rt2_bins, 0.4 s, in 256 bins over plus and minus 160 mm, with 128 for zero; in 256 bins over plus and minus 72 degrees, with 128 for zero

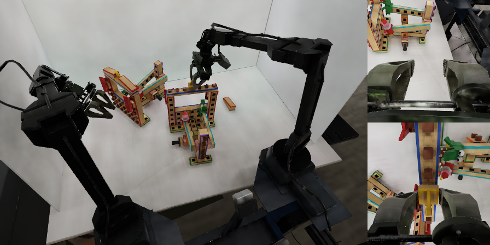R 414 -112 252, 6 26 -96, -98 22 0, 30. L 327 235 312, -38 -69 -62, -92 30 24, 44. Camera -220 190 828, 60 -24 -76, -38 -92 -1

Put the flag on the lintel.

0 134 128 128 128 128 128 255 128 128 128 128 128 128 89
